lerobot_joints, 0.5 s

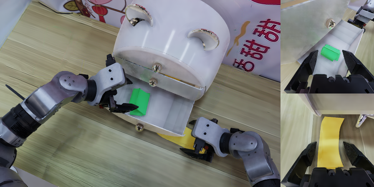R joints -51 -40 58 30 26 0 55, 284 -47 10, 0 73 -69, 100 0 0, 70. L joints -28 61 -18 -8 -43 38 -39, 310 120 95, 43 -68 -59, -81 -59 9, 64. Camera 110 16 711, 32 13 -94, 39 -92 0
{"right_j1.pos": -51.1, "right_j2.pos": -40.0, "right_j3.pos": 57.6, "right_j4.pos": 30.2, "right_j5.pos": 26.1, "right_j6.pos": -0.4, "right_j7.pos": 54.6, "right_grip.pos": 85, "left_j1.pos": -28.2, "left_j2.pos": 60.5, "left_j3.pos": -18.0, "left_j4.pos": -8.0, "left_j5.pos": -42.9, "left_j6.pos": 38.0, "left_j7.pos": -39.5, "left_grip.pos": 78}

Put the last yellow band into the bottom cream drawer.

{"right_j1.pos": -51.1, "right_j2.pos": -39.6, "right_j3.pos": 58.2, "right_j4.pos": 31.4, "right_j5.pos": 25.5, "right_j6.pos": -0.5, "right_j7.pos": 54.5, "right_grip.pos": 13, "left_j1.pos": -28.3, "left_j2.pos": 60.8, "left_j3.pos": -17.9, "left_j4.pos": -8.3, "left_j5.pos": -43.3, "left_j6.pos": 38.4, "left_j7.pos": -39.8, "left_grip.pos": 77}
